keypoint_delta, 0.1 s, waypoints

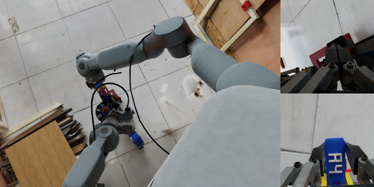R -215 1096 409, -6 99 9, 81 0 59, 31. L -102 1057 318, 8 70 71, 0 71 -71, 1. Camera 1181, 0 95 32, 100 0 0

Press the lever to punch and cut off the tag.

R500500499524499520473500483 L498498498501505496501499502
